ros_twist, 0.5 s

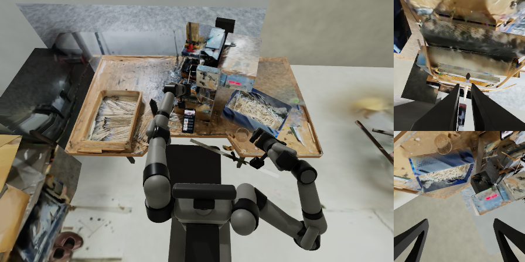R 275 -254 436, 76 1 -65, 32 86 39, 89. L 713 100 246, 68 -23 -70, 17 97 -15, 16. Camera -154 13 1192, 52 2 -86, 2 -100 -1

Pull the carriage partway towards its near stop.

right_twist: {linear: {x: 0.000, y: 0.000, z: 0.000}, angular: {x: 0.00, y: 0.00, z: 0.00}}
right_gripper: {position: 0.089}
left_twist: {linear: {x: -0.029, y: 0.056, z: 0.101}, angular: {x: -0.08, y: -0.24, z: 0.35}}
left_gripper: {position: 0.051}
